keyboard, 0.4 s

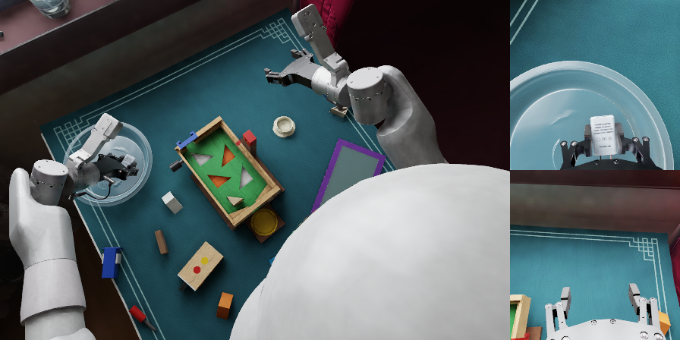R 64 703 438, -52 58 63, 78 2 63, 71. L -338 885 258, 26 86 44, 86 0 -51, 29. Camera 916, 0 97 26, 100 0 0

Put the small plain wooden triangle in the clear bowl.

L> f1 s1 z14
